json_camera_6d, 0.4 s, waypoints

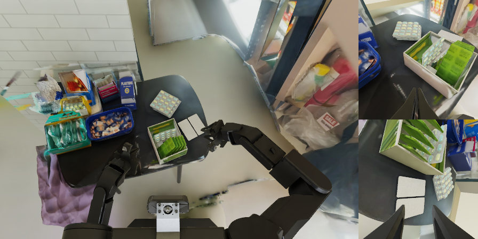R 112 60 1140, -74 1 67, -38 -83 -41, 35. L -172 128 1069, 41 -46 79, 88 43 -20, 3. Camera 1155, 2 -45 -89
{"right": {"position": [0.112, 0.060, 1.140], "rotation": [-0.550, 0.560, -0.619, -0.383, -0.828, -0.409], "gripper": 0.035}, "left": {"position": [-0.172, 0.128, 1.069], "rotation": [0.244, -0.775, -0.582, 0.880, 0.429, -0.203], "gripper": 0.003}}

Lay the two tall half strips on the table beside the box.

{"right": {"position": [0.110, 0.058, 1.138], "rotation": [-0.548, 0.564, -0.618, -0.382, -0.825, -0.416], "gripper": 0.036}, "left": {"position": [-0.172, 0.128, 1.069], "rotation": [0.246, -0.775, -0.582, 0.880, 0.430, -0.202], "gripper": 0.003}}
